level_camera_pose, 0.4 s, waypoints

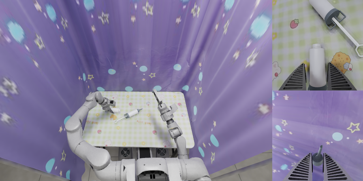R 124 888 687, -41 -33 85, 4 92 38, 30. L -257 1219 729, 25 95 20, -8 23 -97, 64. Camera 1255, -2 78 62, 100 3 0
R531722422459467585504592538030 L436805432525595520492523403064

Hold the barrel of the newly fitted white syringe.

R531722422459467585514590542000 L436807432526595520492522403065
